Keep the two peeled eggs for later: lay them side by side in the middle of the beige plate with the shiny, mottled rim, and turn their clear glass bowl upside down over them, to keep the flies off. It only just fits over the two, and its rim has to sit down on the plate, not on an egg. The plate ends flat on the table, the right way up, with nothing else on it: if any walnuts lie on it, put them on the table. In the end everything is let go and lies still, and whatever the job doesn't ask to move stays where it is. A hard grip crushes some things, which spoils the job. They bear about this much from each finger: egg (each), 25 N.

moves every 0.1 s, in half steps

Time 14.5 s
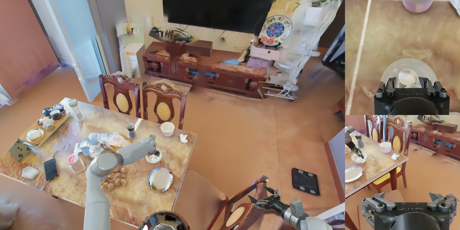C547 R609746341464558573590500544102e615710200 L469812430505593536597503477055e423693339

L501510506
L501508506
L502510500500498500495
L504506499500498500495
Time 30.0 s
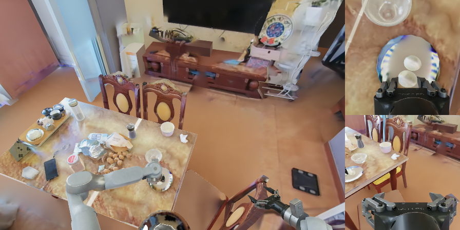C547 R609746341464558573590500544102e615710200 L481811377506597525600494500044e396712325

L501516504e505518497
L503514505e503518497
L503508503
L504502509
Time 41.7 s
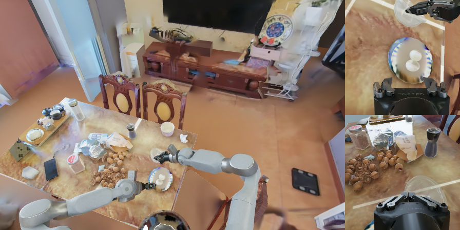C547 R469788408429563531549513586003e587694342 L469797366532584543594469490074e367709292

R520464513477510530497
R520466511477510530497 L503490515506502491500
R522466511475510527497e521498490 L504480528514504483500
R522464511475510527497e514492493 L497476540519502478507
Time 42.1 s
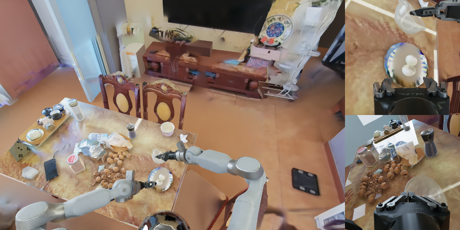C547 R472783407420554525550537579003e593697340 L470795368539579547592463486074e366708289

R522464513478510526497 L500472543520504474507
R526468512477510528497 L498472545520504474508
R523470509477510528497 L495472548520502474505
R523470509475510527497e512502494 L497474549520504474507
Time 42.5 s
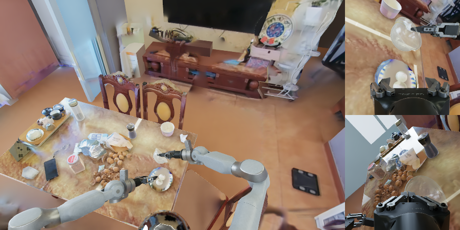C547 R477777408411540521544563565003e597700337 L472787378557559557580447474084e363708282

R521466509475510529497e505496497 L495474548522504476505
R524468510478508526497 L493476550522502476507
R525470508476508525497 L495474548520502474500e504528499
R525470508475510527497 L497476549520504474512e509534504
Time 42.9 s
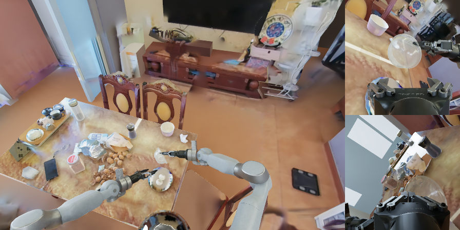C547 R481771408406526520533581548003e599701336 L473781386569537562568437462092e364712282

R521468507477510528497e505500497 L495476548520504476510
R513478507488506518497e492484506 L492488533513500489507
R511484507491504510497 L493490529510500490500
R509476506488504516497 L502482525512504484500
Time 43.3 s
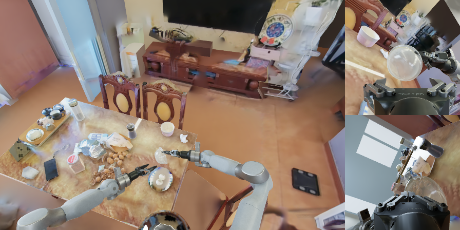C547 R484767408404516522523590536003e600701336 L473777392574521563559433454101e366716284

R511478505488504516497 L496488528511502486500
R509484506489504512497e495490505 L494492525509500490500
R513474507486506517497e497490503 L498486528511500488500
R516472504481506520497 L501480533514502483500
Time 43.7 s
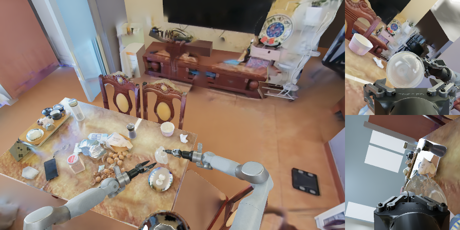C547 R486763409403508524514596525003e600701336 L473774397577508563551432447101e368720287

R512482503489504514497 L497490524509502490500
R503492503499502506497 L493502513
R497488503 L497500505
R497488503
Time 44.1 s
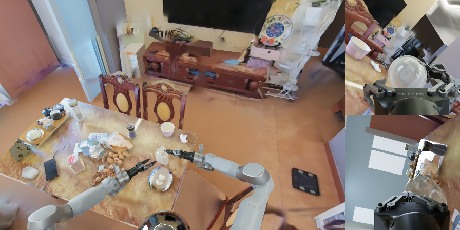C547 R488763408403505525511597521003e601702335 L473773399578505563549432445101e369722289

R499488504 L499498504
R499490506
R499492504
R499496504
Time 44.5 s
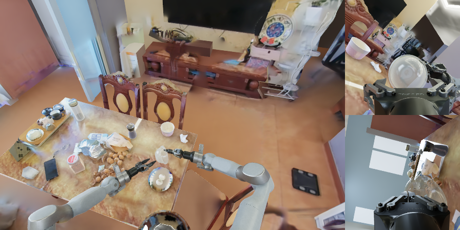C547 R487762409403504525510597522003e601702335 L473773399578505563549432445101e369722289

R500496502
hold
hold
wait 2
L514500509
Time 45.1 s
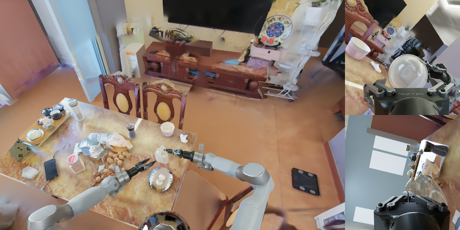C547 R487762409403504525510597522003e601702335 L473773399578505563549432445101e370722289

L529500519500504500500
L535498524
L527498527
L524502522502500502500
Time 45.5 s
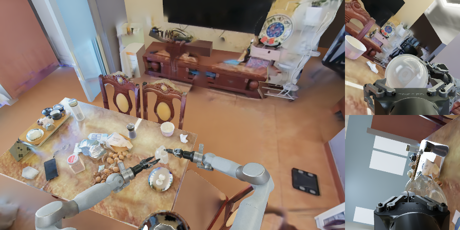C547 R487762409403504526510597522003e601702335 L480773403579505561547432444101e373725294

L520502519
L513502515
L510502510
L508502510
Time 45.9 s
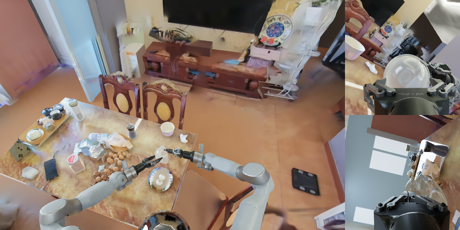C547 R487762409403504526510597522003e601702335 L483774406579505561548432444101e375726297

L510500510
L508500510
L508500510
L506502510
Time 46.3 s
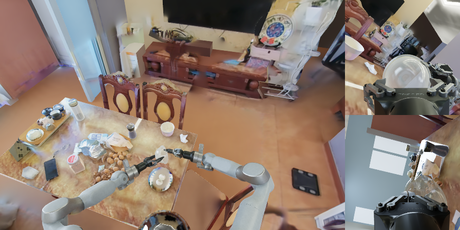C547 R487762409403504526510597522003e601702335 L485774407579505561548432444101e377727298

L503500507500500500474e504510499
L499500504500502500474e503510497
L500498500500500498478
R500504498 L500498500500500500478
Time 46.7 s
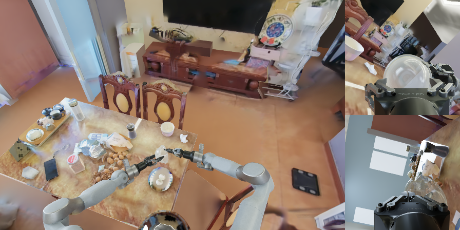C547 R488761409403504526510597522003e601702335 L485774408579505561547433443097e377728298

L502500500500500500478
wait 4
L498498498
L495498497
L495498497
L497498497
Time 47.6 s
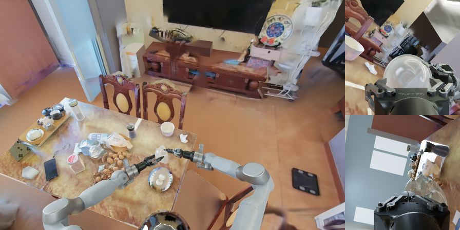C547 R487761409403504525509597522003e601702335 L485774408579505561548433443097e377728298

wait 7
R500500500500500500537
R500500500500500500537
R500500500500500500530
R500500500500500500511
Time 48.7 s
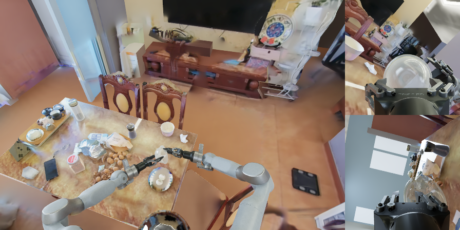C547 R487761409403504525509597522037e601702335 L485773408579505561547433443097e377728297

hold
hold
hold
hold
R515488495500500500511
